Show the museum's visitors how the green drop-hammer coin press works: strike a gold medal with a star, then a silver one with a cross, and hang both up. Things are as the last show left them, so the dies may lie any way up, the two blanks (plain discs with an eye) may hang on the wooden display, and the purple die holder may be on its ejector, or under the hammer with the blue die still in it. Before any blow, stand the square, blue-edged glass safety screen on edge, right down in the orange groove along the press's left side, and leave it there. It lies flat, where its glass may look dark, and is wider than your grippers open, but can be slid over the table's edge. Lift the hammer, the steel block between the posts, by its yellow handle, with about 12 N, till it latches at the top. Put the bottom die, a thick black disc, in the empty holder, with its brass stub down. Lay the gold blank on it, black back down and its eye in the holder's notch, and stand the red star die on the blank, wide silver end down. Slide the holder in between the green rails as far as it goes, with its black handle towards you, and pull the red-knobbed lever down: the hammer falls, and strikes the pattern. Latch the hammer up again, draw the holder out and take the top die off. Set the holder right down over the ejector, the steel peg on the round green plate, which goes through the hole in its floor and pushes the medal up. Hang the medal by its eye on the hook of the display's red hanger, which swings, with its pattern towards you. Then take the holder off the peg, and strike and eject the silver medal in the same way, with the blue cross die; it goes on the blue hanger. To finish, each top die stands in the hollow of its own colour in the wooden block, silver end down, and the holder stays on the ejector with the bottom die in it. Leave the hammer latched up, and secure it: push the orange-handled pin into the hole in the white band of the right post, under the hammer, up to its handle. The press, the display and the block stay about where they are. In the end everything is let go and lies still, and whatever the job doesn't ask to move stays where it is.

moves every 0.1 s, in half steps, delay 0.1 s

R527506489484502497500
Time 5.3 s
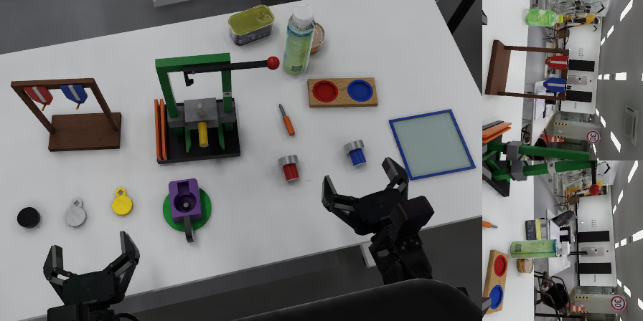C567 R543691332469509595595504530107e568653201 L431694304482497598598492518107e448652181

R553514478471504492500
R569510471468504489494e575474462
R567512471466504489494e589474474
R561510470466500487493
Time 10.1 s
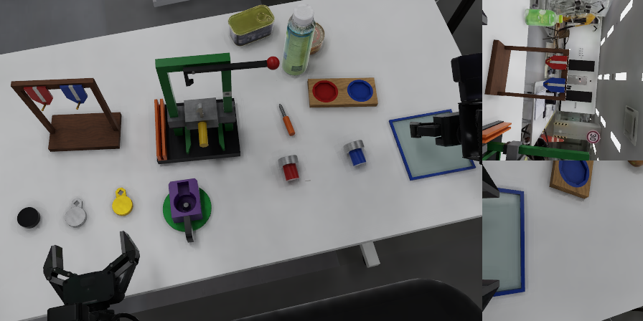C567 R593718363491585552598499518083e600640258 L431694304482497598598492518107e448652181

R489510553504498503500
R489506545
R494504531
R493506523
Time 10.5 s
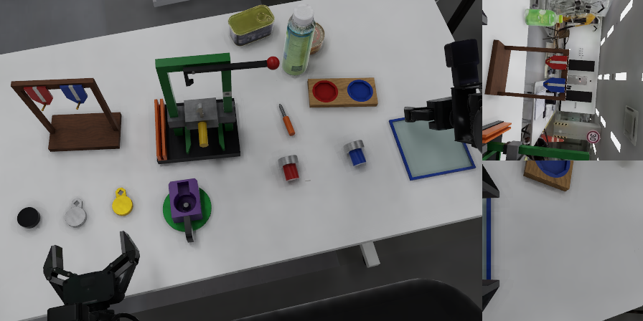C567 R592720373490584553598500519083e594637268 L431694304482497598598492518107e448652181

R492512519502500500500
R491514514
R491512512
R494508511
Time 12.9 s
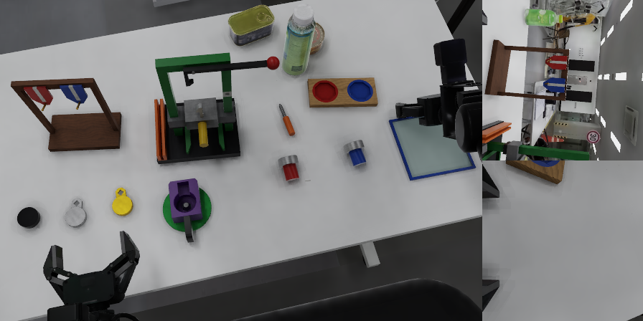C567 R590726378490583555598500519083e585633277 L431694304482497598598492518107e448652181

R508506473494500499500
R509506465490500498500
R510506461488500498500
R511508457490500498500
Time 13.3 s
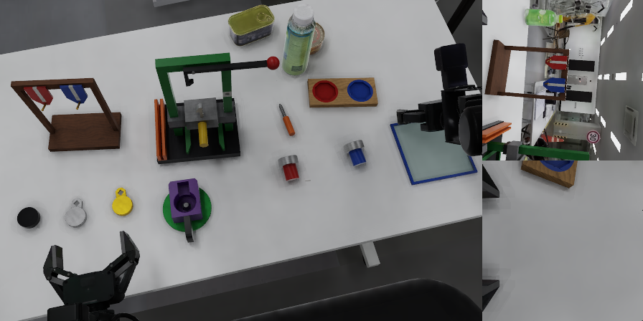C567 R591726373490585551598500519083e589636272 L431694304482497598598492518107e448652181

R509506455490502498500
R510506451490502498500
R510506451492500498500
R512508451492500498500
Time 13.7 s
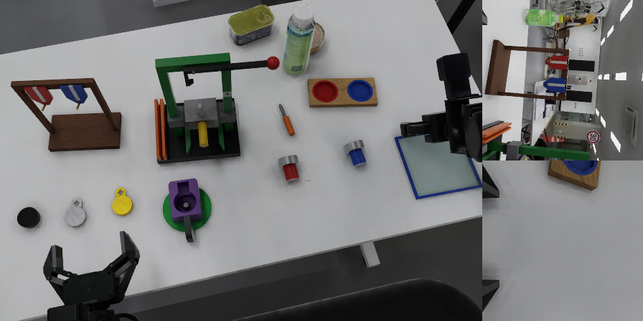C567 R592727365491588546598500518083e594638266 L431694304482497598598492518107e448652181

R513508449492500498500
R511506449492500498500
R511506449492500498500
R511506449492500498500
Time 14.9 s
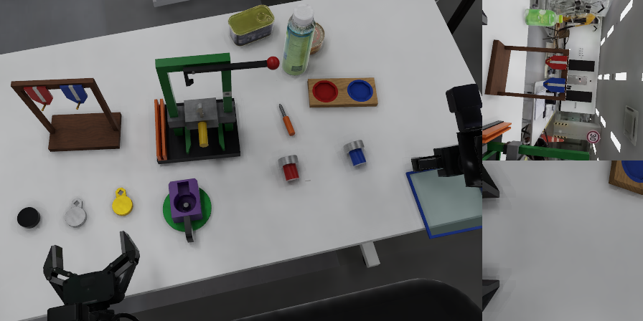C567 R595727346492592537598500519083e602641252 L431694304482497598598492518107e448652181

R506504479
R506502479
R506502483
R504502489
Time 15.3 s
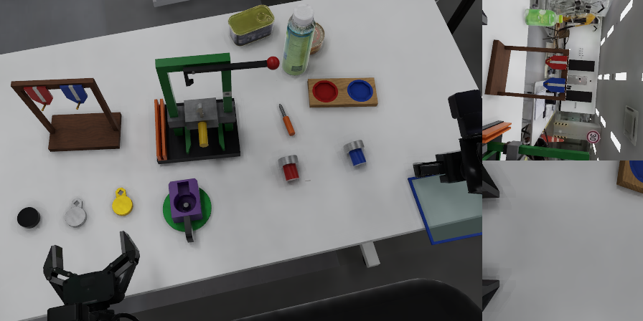C567 R595727343492593537598500519083e604642249 L431694304482497598598492518107e448652181

R503502495
R503502496
R503502496
R503502496
R503502496
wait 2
R502472488502498492494
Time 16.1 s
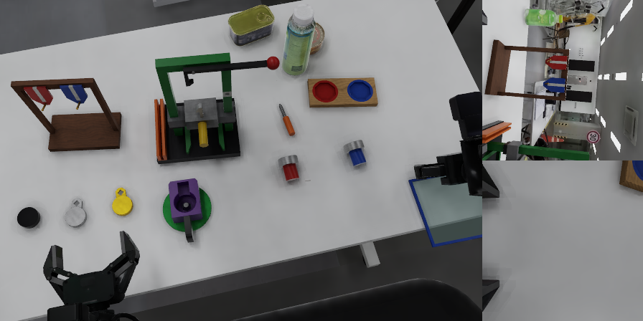C567 R596727342493593537598500519083e604642247 L431694304482497598598492518107e448652181

R504444480507494487494
R503446464514488480491
R507466444518484473494
R504482429518482471491
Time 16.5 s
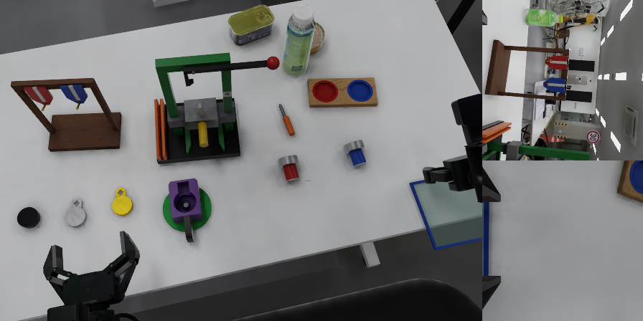C567 R597719336502590543596487524075e608641239 L431694304482497598598492518107e448652181

R506482430518484471494
R505482427516484471491
R505482427516482473493
R504484429516482473490
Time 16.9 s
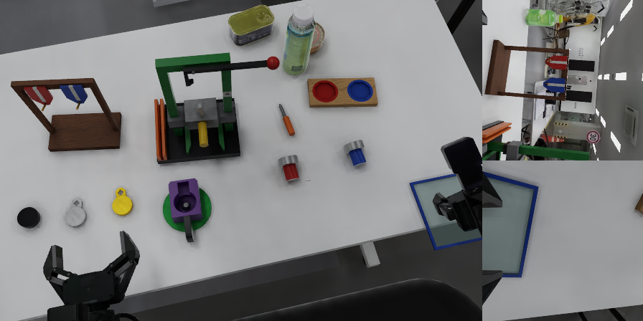C567 R599714323516582555587462531065e614638221 L431694304482497598598492518107e448652181

R505484427516482471493
R500490433516482471492
R499496436516482473495
R496504448516482473495
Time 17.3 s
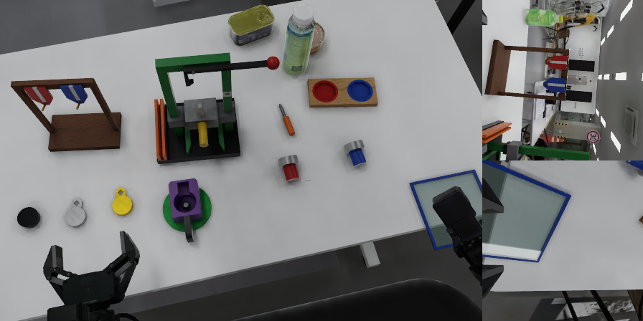C567 R602710311526568568572440533055e619631209 L431694304482497598598492518107e448652181

R495510456514482472500
R495520466514484472500
R495522474516484473500
R494528480516484473500
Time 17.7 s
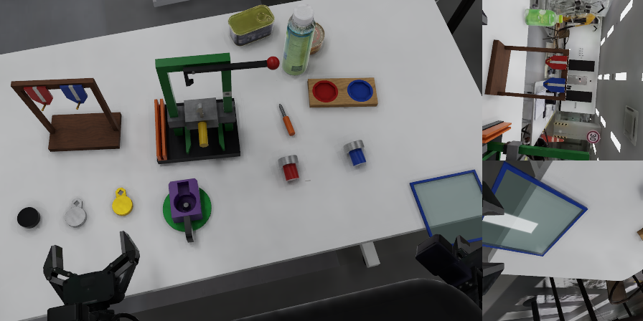C567 R602712303530553579553422532051e620628205 L431694304482497598598492518107e448652181

R493528486516484473500
R492530490516484473500
R491528492518482473500
R493528493515484475500
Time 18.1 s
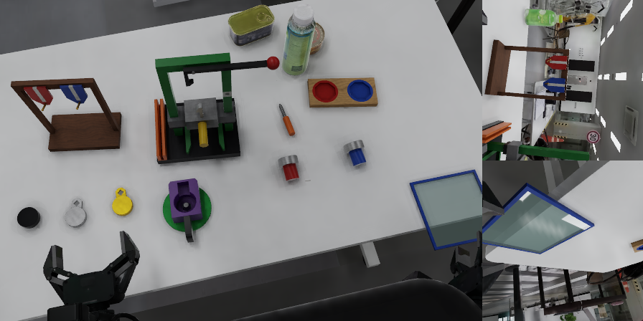C567 R602717300530536588531409527051e617632206 L431694304482497598598492518107e448652181

R493524494513488478500
R492518498511490484500
R494510501507494493500
R494508501506494491500
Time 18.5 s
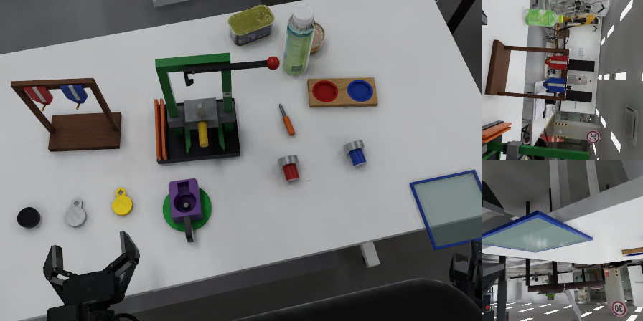C567 R602721298527524593515403521051e613636207 L431694304482497598598492518107e448652181

R493508503509492488500
R494514499509492488500
R494514499509492488500
R493508503506496493500
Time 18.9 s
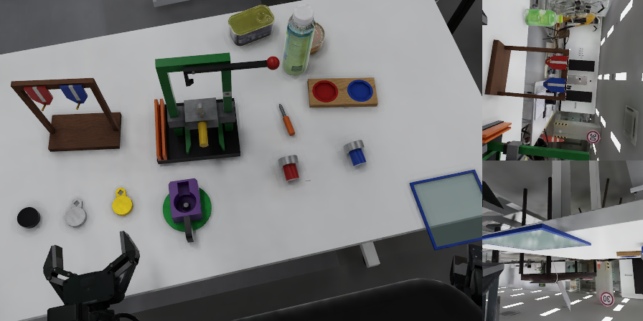C567 R602723297524516596505401516051e610639208 L431694304482497598598492518107e448652181

R493504505
R493498507
R495498505
R495498505
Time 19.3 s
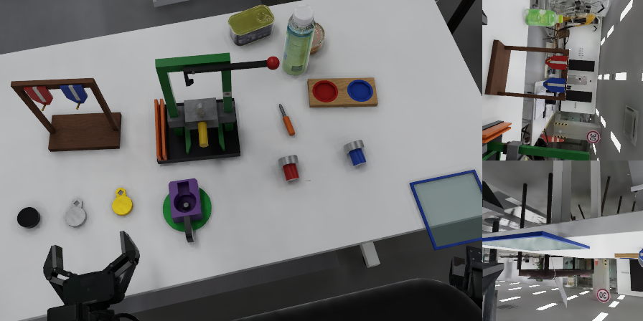C567 R602724297523515596502401514051e609640209 L431694304482497598598492518107e448652181

R495498505
R495498503
R496500501
hold
hold
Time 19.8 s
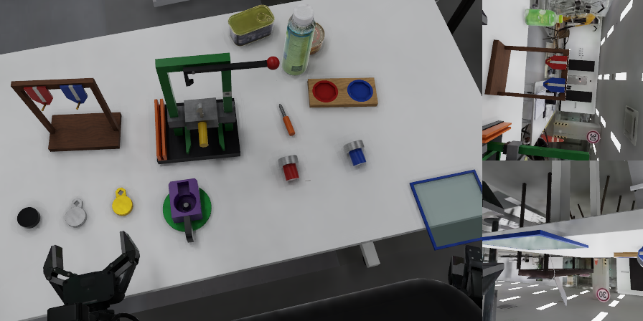C567 R601724297523514596503401514051e608641209 L431694304482497598598492518107e448652181

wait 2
R507502516509500498500
R512504529515498497500
R513506527511500496500
R512506523509500498500
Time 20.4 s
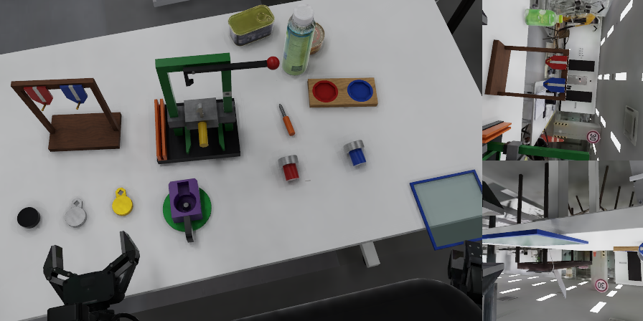C567 R602724301522508597502400508051e606643212 L431694304482497598598492518107e448652181

R508504520511500498500
R510504519509500498500
R507504516507500497500
R506502511
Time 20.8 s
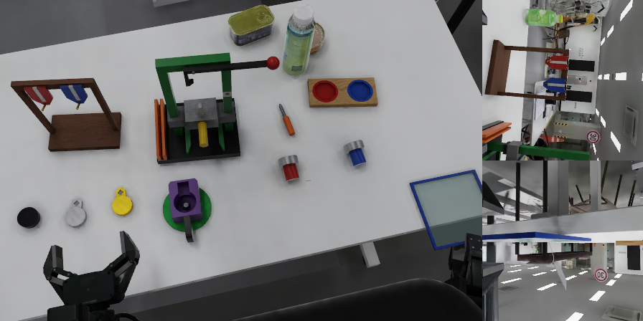C567 R604725304522501597500400501051e603646216 L431694304482497598598492518107e448652181

R506502511
R505502513
R504502509
R501500504502500500475
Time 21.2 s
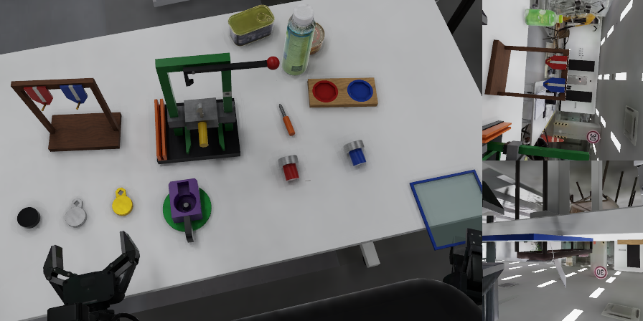C567 R605725307522500598500400500051e602647218 L431694304482497598598492518107e448652181

R502502502500500500475
R502502500500500500460
R500500498500500500470
R501500496500500500482
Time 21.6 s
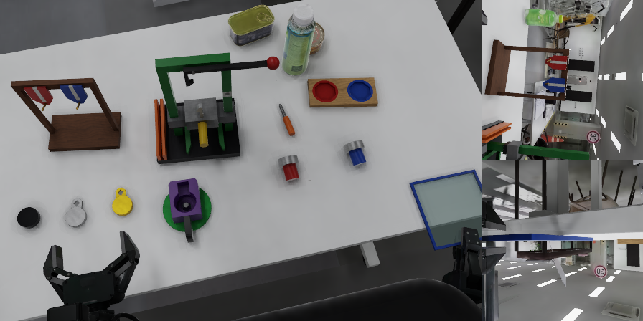C567 R605725307522500598500400499012e601647218 L431694304482497598598492518107e448652181

hold
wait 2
R500470498 L525490499489506492492
R500440500 L552478496479512481492
R502450500 L542478492486510487494e458476459
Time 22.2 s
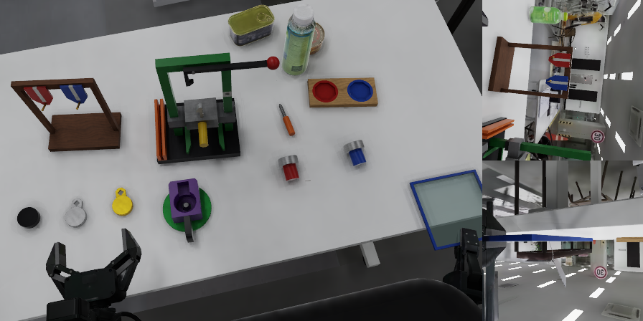C567 R604722307522500598500400500005e604645217 L434693304484503599598489516103e447651178

R484458501503494505496 L539484490488510489491e441478471
R463452501502490509496 L548486494482514486493
R463448502505490507496 L550480494485512485495
R453464502506486509496 L542482492484510487491e459480483
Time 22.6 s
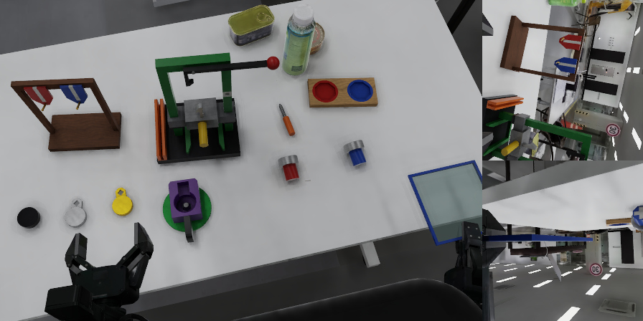C567 R599712307518499598504400499005e610640213 L442689304492515599597480511093e439647172

R440476504507482514496 L542484492482510486492e451482490
R429478506507480516496 L548478494484514487494
R458484506504488509496 L532488494491508492500
R458482508506488509496 L529490496489506492492
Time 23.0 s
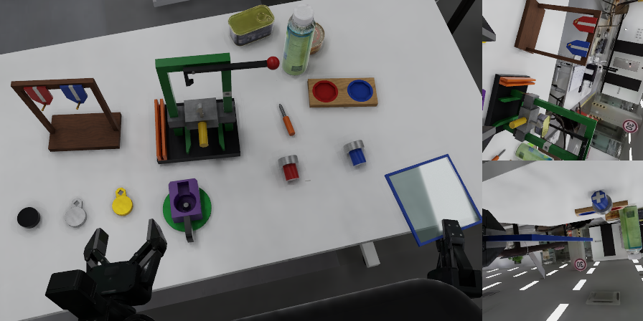C567 R588708308507497600514401496005e612639213 L450685303500525597596471507085e432644169

R441480508507484514496 L540490494484510487492
R427476509507482516496 L546476495485512485495
R456484507504490509496 L525488497491506492500
R456484507506488511496 L523486499491506494492
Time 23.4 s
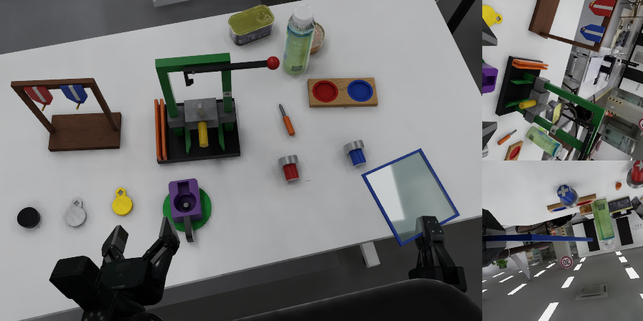C567 R577704308497494600523403494005e612639214 L458682302509534594593464505077e430643169

R440482506507484514496 L536486495484508489492
R429478508509482516496e485514505 L543474499484510487495
R458486508506490509496e488510500 L524482503493506493500
R460486508504490509496 L522482503493506493492
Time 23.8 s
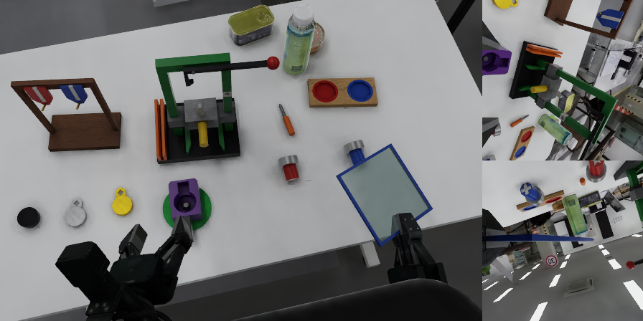C567 R565701309487489599533406493005e610641215 L465680301516542589590457504070e429643170

R443482509505484513496 L533484497486510487492
R427478507509480518496 L541474500486512487495
R458486506506490509496 L522482504493506494500
R458486508504490509496 L524480505493506493492
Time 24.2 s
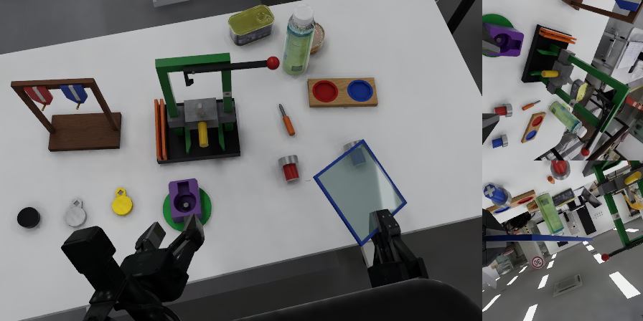C567 R554698310479484596542409494005e608643217 L471677300525548584586450503063e428645173

R442482506505484513496 L535482499486508487492
R427476507509482516496 L540474502487510485494
R458486508506490509496 L522482504493506493500
R455486509504488511496 L522482504493504493492
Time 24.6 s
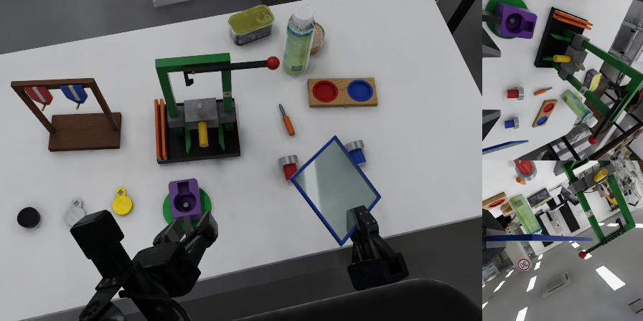C567 R543695310471478593550413495005e604645220 L478674299534553578582443503056e429647178

R441482508505484513496 L535482499486508487493
R425476507509482516496 L542474503485510485495e499518545
R456484507506490509496 L521482506493506493500e491510533
R458486508506490509496 L526484503493508493492
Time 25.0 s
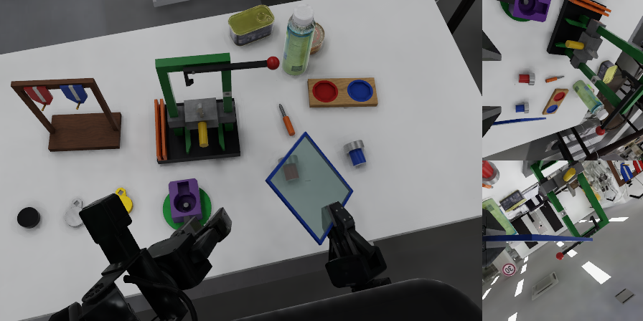C567 R532692311464472589558418498005e600648225 L485671299542556571577436505049e430650184

R442482506505484513496 L538486496486510489492
R431478508507482516496 L541480500486510487495
R455484509506488511496 L526484503493506493500
R466488507504492509496 L509492504e485500515
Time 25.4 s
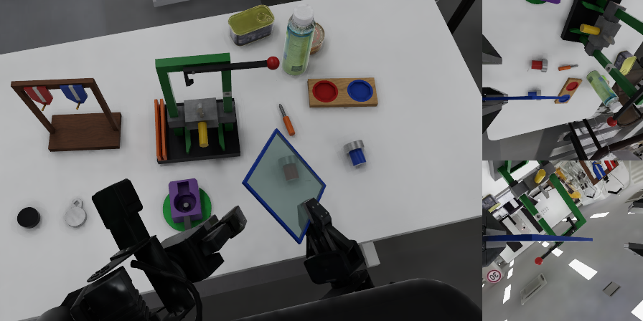C567 R521689311458466584565424501005e595651229 L491668298550559563572431506042e430652190

R466488505505492507496e475510511 L504498501e480496508
R464488505505492507496
R474490507503494507496
R478490506503494505496
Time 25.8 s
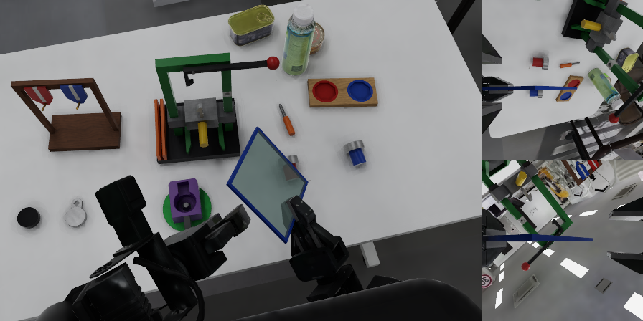C567 R515688312455462581568427504005e591652231 L492667298551559563572431506042e428652192

R481492504503496505496
R485492505503496505496
R485494503
R485494503501496504496
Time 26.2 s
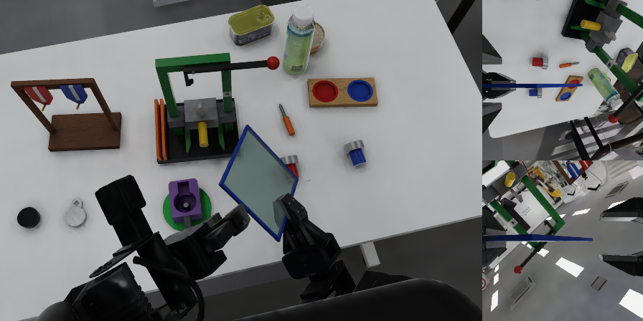C567 R512687312453459579570429505005e588653234 L492667299551559563572431506042e428652192

R483494503501496504496 Le489496504
R491494504 Le489496502
R497496504
hold
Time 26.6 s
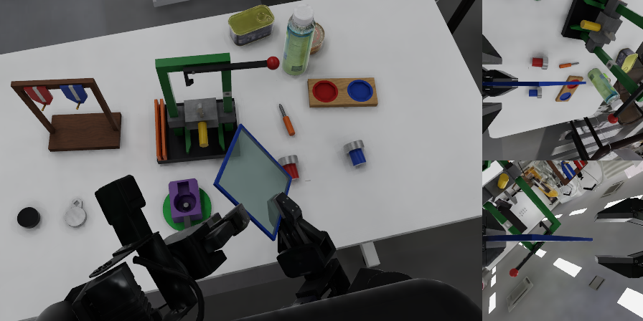C567 R509686312453458578571430506005e587653235 L492667299551559563572431506042e427652192

R500496502
R498496502
R498496502
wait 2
L510512510
L521520519
L519516516
L515510515
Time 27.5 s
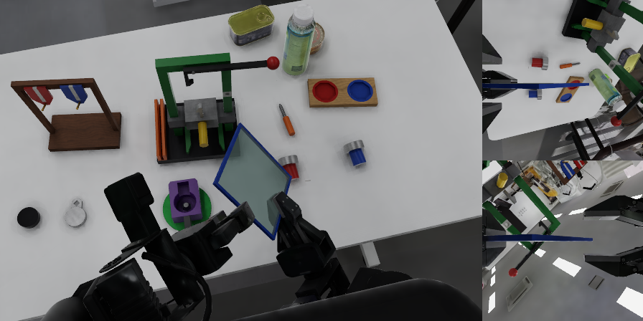C567 R509686312453458577572430506005e587653235 L494670301551559563572431506042e428652194

L513512515
L514510513
L510508510e493500513
L508506510e487498512
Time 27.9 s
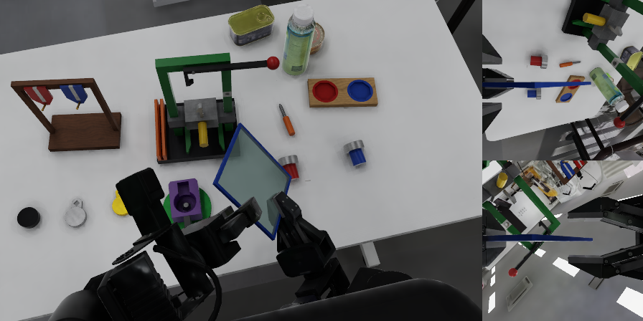C567 R509686312453458577572430506005e587653235 L497672303551559563572431506042e430653196

L507510507
L507508507
L505506507
L505502507500498498485
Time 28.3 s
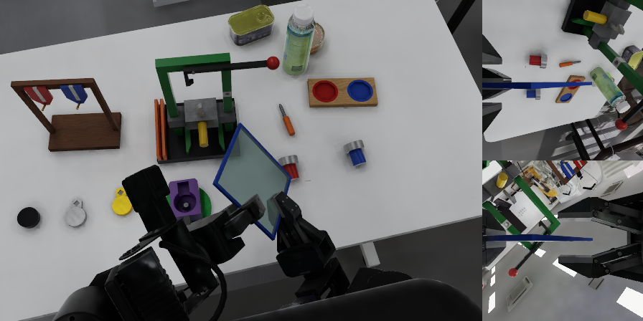C567 R509686312453458577572430506005e587653235 L498674305551559563572431506042e429653198

L503502505500498498485
L502500500500500500463e487496503
L500500498500500500471e485496505
L498500500500500502484
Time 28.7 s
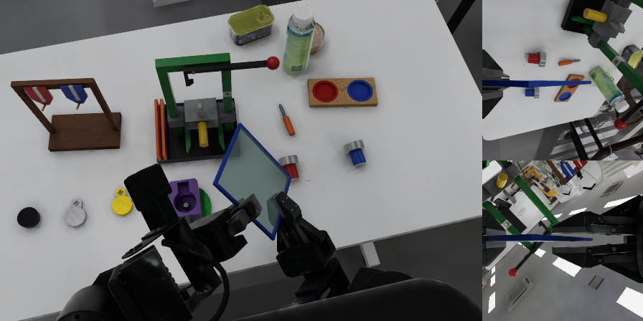C567 R509686312453458577572430506005e587653235 L498674305551558563572430506010e429653198

hold
hold
hold
hold
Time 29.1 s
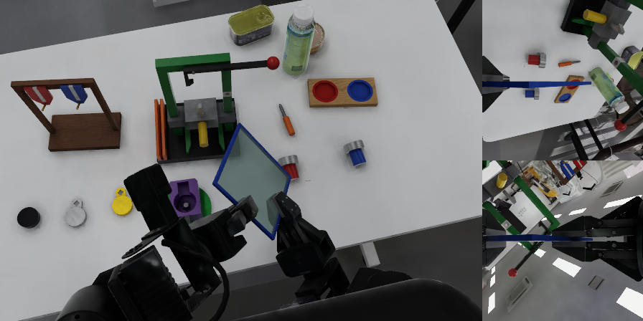C567 R509686312453458577572430506005e587653235 L498674305551559563572431506005e428653199

R502500500500500500532
R502502500500500500532
R500504500500500500525
R500504500500500498507
hold
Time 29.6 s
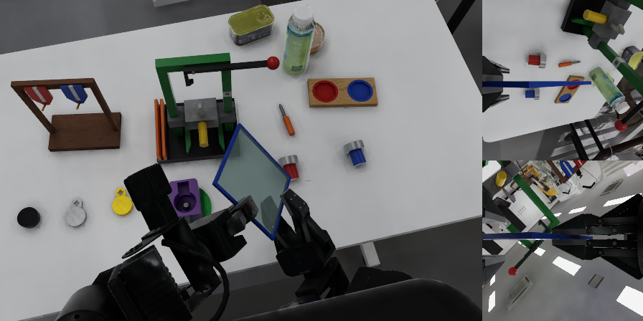C567 R509685313453457577572431505035e586653235 L498674305551559563572431506005e428653199

hold
hold
R515514477
R530528453
R522528462
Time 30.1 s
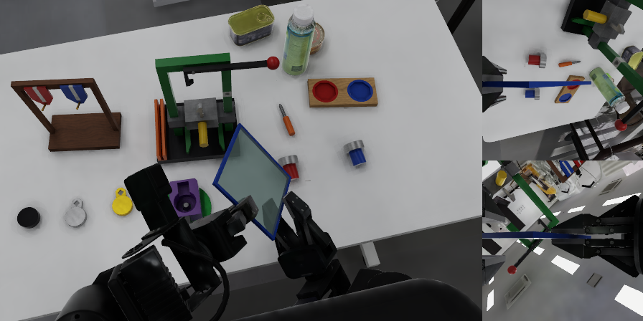C567 R511686310453456577572431505035e587653234 L498674305551559563572431506005e428653199

R521522459494500501500
R527516446493502503500
R525518446494500501500
R522512441489502502500 L482506500504498509496
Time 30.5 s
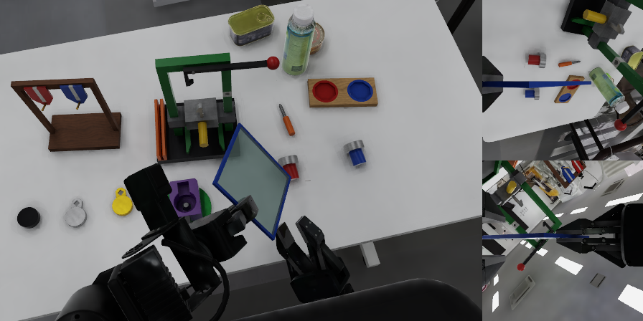C567 R516691301454459578572431507035e591652229 L498674305551559563572431506005e428653199

R526506436485504503500 L465510501510496519496
R528508426483504505500 L458514497512494521496
R520504453489502504500e516490452 L476512495506496511496
R526506464480504506500e521484449 L466516495507496518496
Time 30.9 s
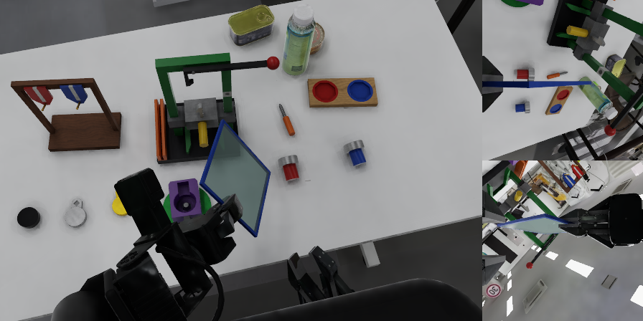C567 R520692289456465582574434511035e597650220 L492675306542559569579439504005e425652196

R539506467470510508500 L447520499515494528496
R541508470463508509500 L435522497518492532496
R540508484463508509500 L438526491515492534496
R539504500465508509500 L440526494513492533496
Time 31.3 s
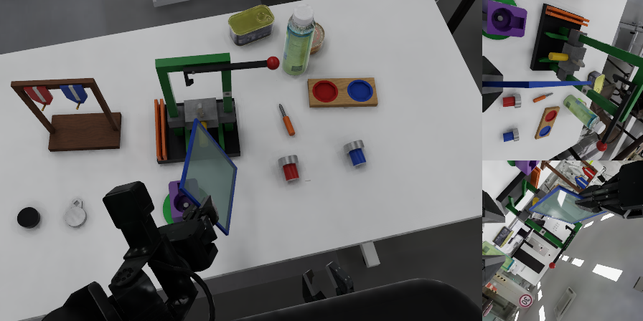C567 R527693284462481590578442521035e602645211 L480678307526558577590456503005e421649192

R538506506465508511500 L440524494516492532496
R536504512465508511500 L437526499516492532496
R534504513465508509500 L439532500513492533496
R532502513467508510500 L441530516514492531496
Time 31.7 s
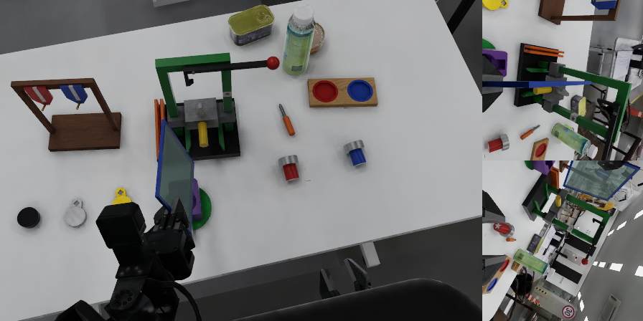C567 R534695287468503595584455530035e610639207 L467682308508552585597478505005e417646188

R532502511470508508500 L443532529514492530496
R523500507478504506500 L458522526510494520496
R519500508481504504500 L473516541505496513496
R520504510478506506500 L482516559506498509496
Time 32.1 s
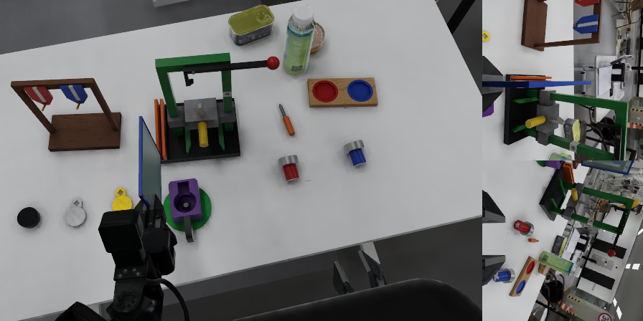C567 R540696289472520594588466534035e616633207 L458687312495545589600495508005e417647190

R522500511478506508500 L479516573508498510496
R522502513478504506500 L485514574505498507496
R521502517478504506500 L492510576
R523500519476506505500e518478504 L498510577
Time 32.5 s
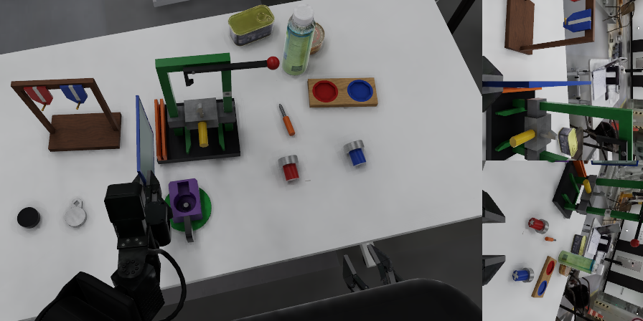C567 R544697292474535590590476535035e620629208 L455691326492541591600500509005e420650200

R523500529474506507500e518480510 L499516575
R524500540474506509500 L501516576
R519496537480504506500 L500510559
R512494551485504505500 L502508547504498501496
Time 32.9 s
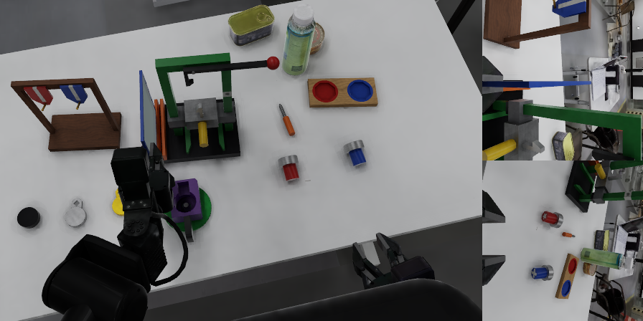C567 R549699297476550583593488535035e624626211 L454694340492541591600500509005e425653212

R509498567483504505500 L502512541
R511492576485504505500 L504514538504500501496
R506488550493502503500 L501504527
R502490541498502502500 L500500510
